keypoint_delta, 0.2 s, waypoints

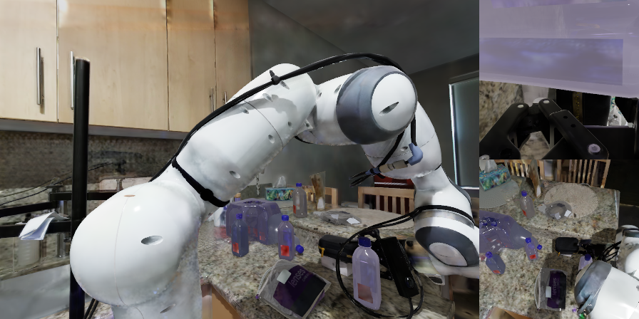R 386 313 665, -47 33 82, -14 -94 29, 64. Camera 404, 0 -3 100, 100 3 0

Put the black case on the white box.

R505508506499465512508542489
